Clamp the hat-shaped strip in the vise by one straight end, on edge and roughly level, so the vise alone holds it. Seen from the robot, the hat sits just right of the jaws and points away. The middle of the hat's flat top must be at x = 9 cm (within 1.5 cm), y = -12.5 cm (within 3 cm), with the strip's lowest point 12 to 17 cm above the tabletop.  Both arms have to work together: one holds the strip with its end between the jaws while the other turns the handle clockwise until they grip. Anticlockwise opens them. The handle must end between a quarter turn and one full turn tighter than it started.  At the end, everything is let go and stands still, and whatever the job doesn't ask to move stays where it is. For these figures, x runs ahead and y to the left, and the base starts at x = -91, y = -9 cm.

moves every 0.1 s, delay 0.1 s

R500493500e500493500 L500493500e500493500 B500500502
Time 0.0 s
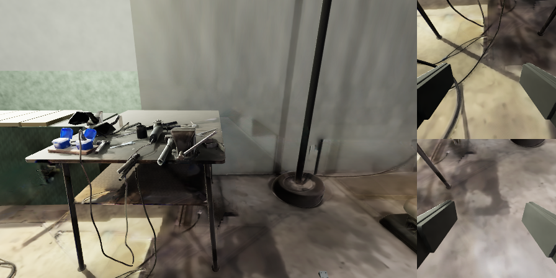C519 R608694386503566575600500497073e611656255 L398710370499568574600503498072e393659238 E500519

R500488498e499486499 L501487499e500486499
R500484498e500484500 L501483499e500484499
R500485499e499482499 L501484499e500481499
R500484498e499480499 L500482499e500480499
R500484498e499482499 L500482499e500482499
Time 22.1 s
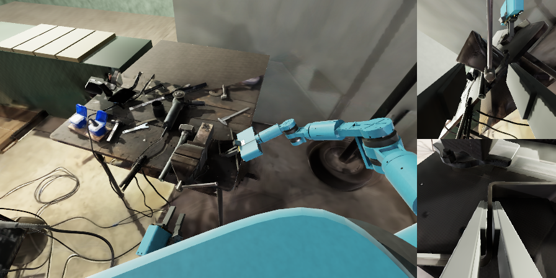C549 R524688393421562496494500600005e623600346 L476667317528500596556581484044e408653188 E480549

hold
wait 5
R500497500 L502500503500501500491
R500493500 L504499506500501500491
R501483499 L505498510
R502474500 L507499513
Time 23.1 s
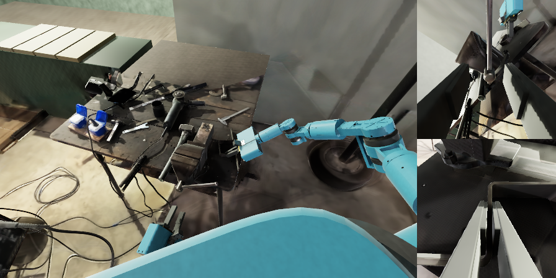C549 R524686392422562495494501600005e624598346 L477667319529500596556581483036e408653190 E480549

R501467500501503500497 L508498514501501500500
R500463498501507500497e530482494 L508498514
R498461496501514500497e535484489 L507498513
R495462495501520501497 L508497513500501500500
R494463492501521501497 L508498514
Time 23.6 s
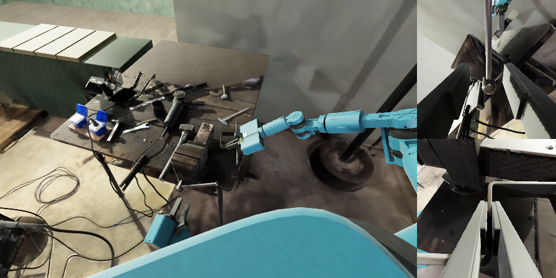C549 R523669391422563509512501599004e636589345 L481666326530499595556581483035e411653196 E480549

R494464492501520500497 L507498514500501500500
R494463492501520500497 L507497514
R493461493501520499497e500487501 L507498514500501500500e500489520
R498469486497526496497e494499500 L507498513e499489520
R495469480497524497497 L505496511
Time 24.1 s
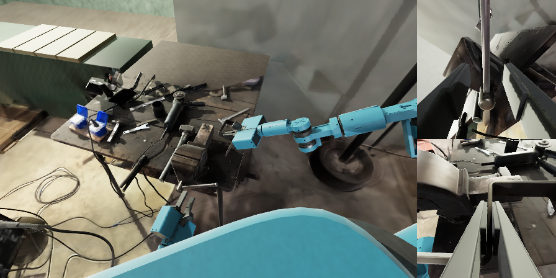C549 R520651390432560541550499586004e641580346 L485668333532500595555581482035e413654204 E480549

R490477483499520500497 L504498509
R487485485500519501497e466534504 L503499507
R486493483500520501497e456546500 L503499507
R485499480499520501497 L502499507
R485501480500520500497 L502499507
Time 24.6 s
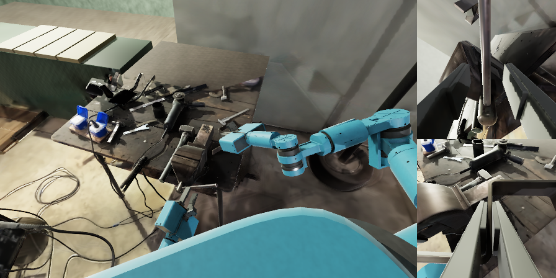C549 R516644382458562566584500554004e621596347 L487668337532500595555581482035e415653210 E480549

R484501480500520500497e436547488 L502499507
R483501480500519501497e435549479 L502499507
R484503479499520501497 L502500507
R485502480499520500497 L503500507
R484501481500520500497e436523474 L503499507
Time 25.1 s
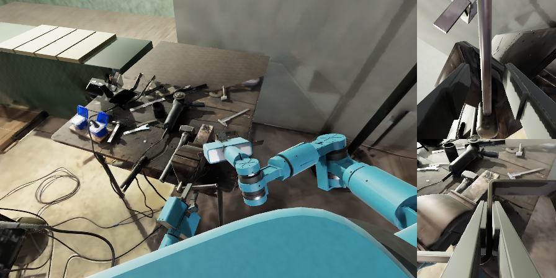C549 R510644374484562577598499520004e591613342 L488668340532500595555581481035e416653213 E480549

R485501481500521500497e439520470 L502499505
R485502480499521501497 L501499503
R485500481500520500497
R486500481500520500497
R489500486500515500497
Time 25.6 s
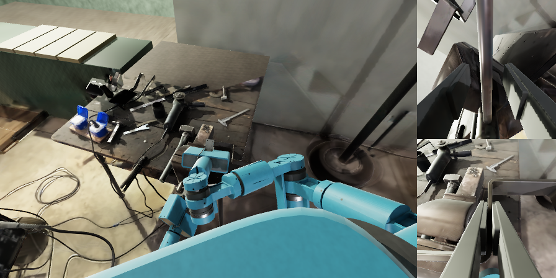C549 R504645366516561578598500479004e562620330 L489668342532500595555581481035e417652215 E480549

R492500491499510500497
R496500496500505500497
R498500498
hold
hold
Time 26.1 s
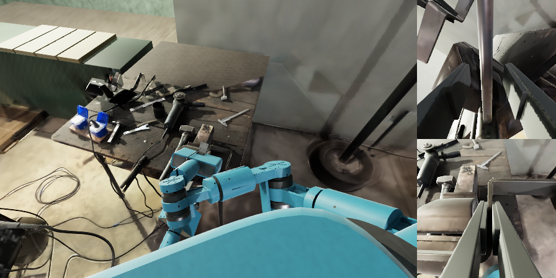C549 R501645362526561575594501467005e551619324 L489668342532500595555581481035e417652215 E480549

hold
R499502504
R498505508499499500497
R501508511
R504510513
R504510509
R502509504
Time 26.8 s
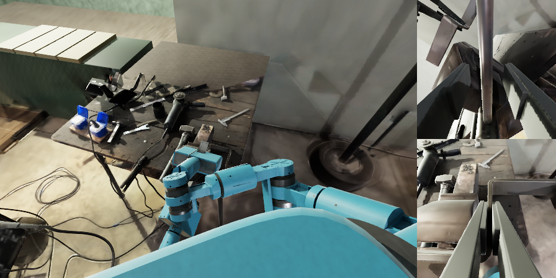C549 R502649367525562574595501468005e554619325 L489668342532500595555581481035e417652215 E480549

R501506501
R501505500
R500504501
R500502501e501495505
R501501501e501495506
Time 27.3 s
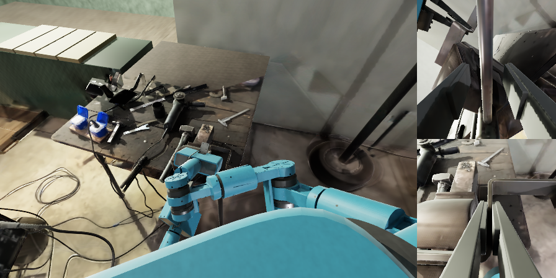C549 R502652368525562574595501467005e555620325 L489668342532500595555581481035e417652215 E480549

R501501502
R500502501
R500502501
hold
hold
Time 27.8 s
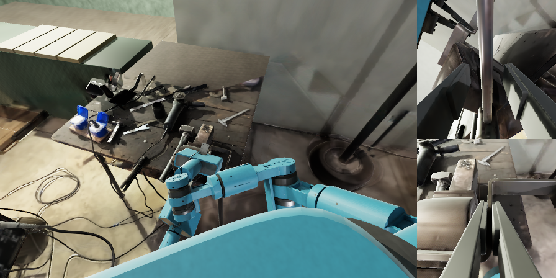C549 R502653368525562574595500468005e555619326 L489668342532500595555581481035e417652215 E480549

hold
hold
R500501500 L499501501500501500472
R500503499 L498503501500501500472
R500506499 L498502501501500501484
R500507500
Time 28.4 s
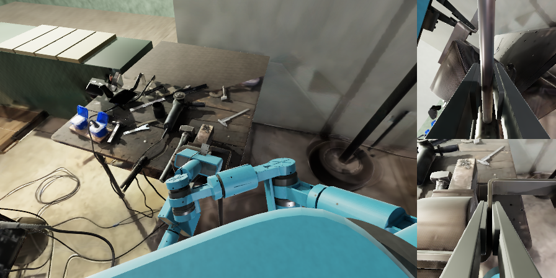C549 R502654368525562574595500468005e555620326 L488669343533500595556581481011e416652216 E480549

R500505500
R500503500
L500500500500500500504
hold
hold
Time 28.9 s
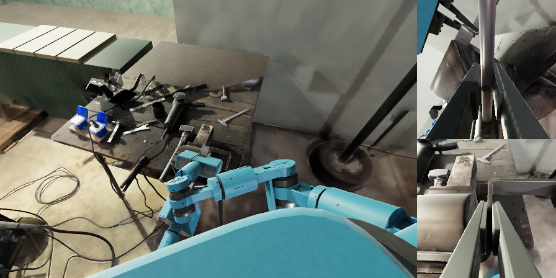C549 R502656368525562574595500468005e556620325 L488669343532499595555581482011e416652216 E480549

hold
L502503500502500506500
L504506499504500512500
L505511498507500519500
L506515498509500525500
L505516499509500527500
L504517499509500527500
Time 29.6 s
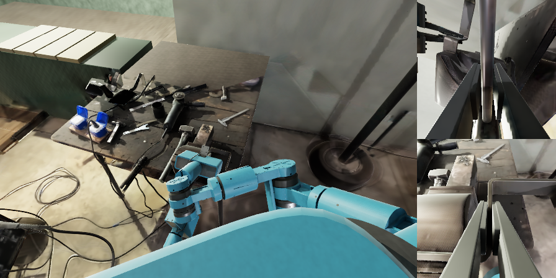C549 R502656368525562574595500468005e556620325 L491674342533499594525597492011e418652218 E480549

L502518500509500527500e496497516
L500517501509500527500e493496520
L498517501510500527500
L496517502510500527500
L495516503509500527500
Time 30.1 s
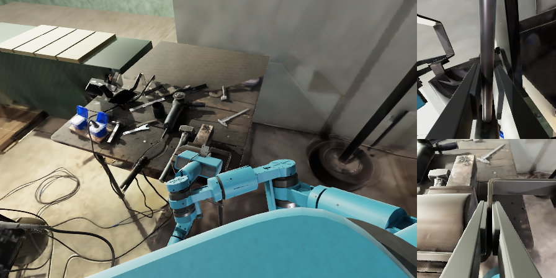C549 R502656368525562574595500468005e556620325 L490684342533499594473596510011e417650224 E480549

L493516503509500527500e495495518
L491515504509500527500e493495521
L490513505510500527500
L488511505510500527500
L488510505509500527500
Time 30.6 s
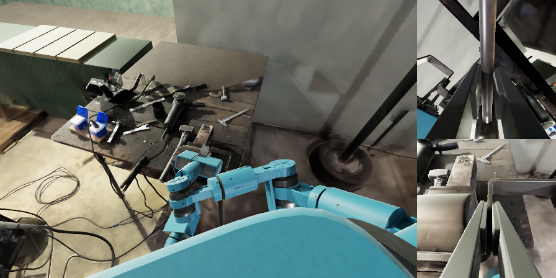C549 R502656368525562574595500468005e556620325 L486692344533499594429566525011e416648232 E480549

L486509506509500527500
L484508506509500527500e490495515
L484505506509500527500e488495514
L484503506510500527500
L483501506510500527500
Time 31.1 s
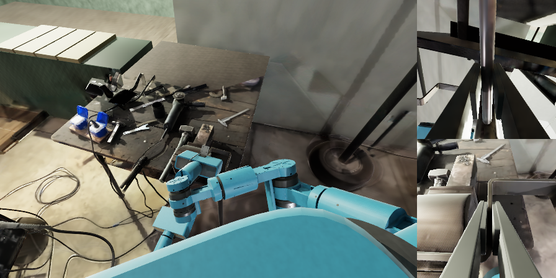C549 R502656368525562574595500468005e556620325 L478696347533500594407517532011e412647237 E480549

L483499507509500527500
L486498505507500521500
L490498504506500515500
L495499502503500508500
hold
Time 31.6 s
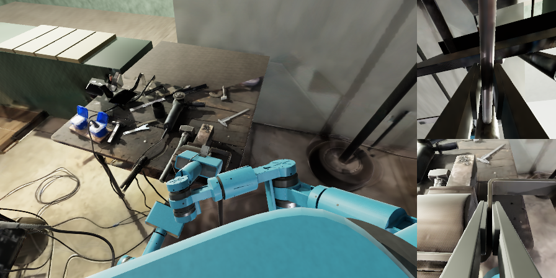C549 R502656368525562574595500468005e556620325 L471696349533500594408476532011e408647237 E480549

hold
hold
R500500500501500500517 L500500500500500500521
R500500500501500500517 L500500500500500500521
R500500500500500500510 L500499500500500500512
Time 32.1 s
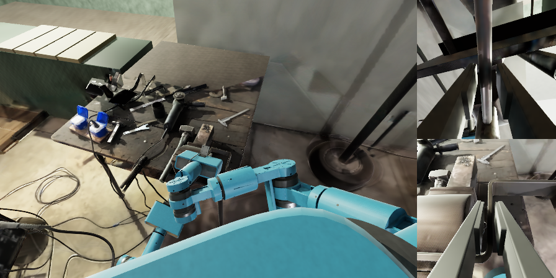C549 R502656368525561575595500468016e556620325 L471696349533500594409475532026e408647237 E480549

hold
hold
hold
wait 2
R500495499 L498500495
R500491499 L497500489
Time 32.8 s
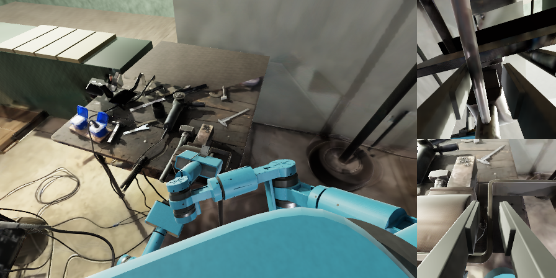C549 R503655368526561575595500468020e555620326 L471695349533499594409475532032e406647235 E480549

R499485498 L494501482
R498480497 L492501476
R498478497 L491501474
R498478497 L491501474
R498484498 L493501480
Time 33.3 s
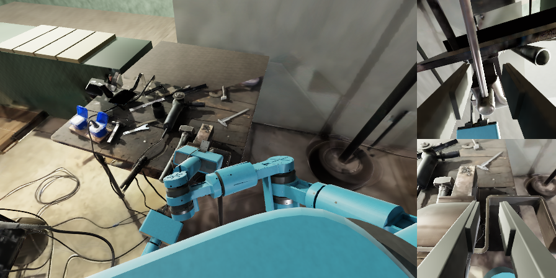C549 R502647367526561575595500467020e554618327 L467695339533499594409474531032e401650226 E480549

R499489499 L495501487
R500495499 L498500494
hold
hold
hold
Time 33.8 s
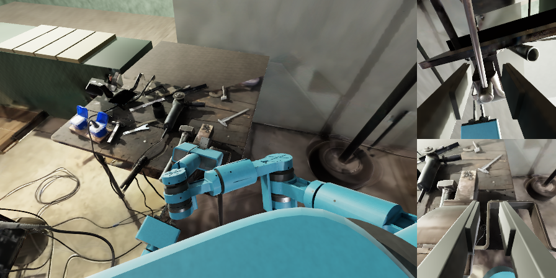C549 R502643367526561575595500467020e552616328 L466695334533499594409475532032e398651221 E480549

hold
hold
hold
hold
hold
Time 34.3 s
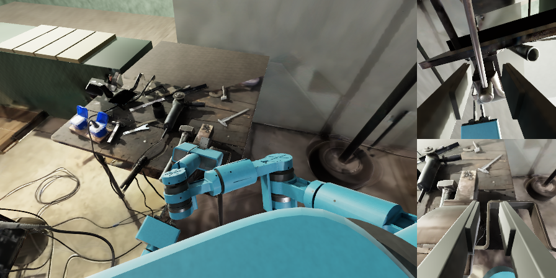C549 R502643367526561575595500467020e552616328 L466695334533499594409474532032e398651221 E480549

hold
hold
hold
hold
hold
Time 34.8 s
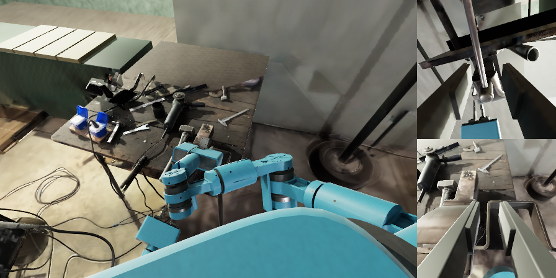C549 R502643367526561575595500467020e552616328 L466695334533499594409474532032e398651221 E480549

done
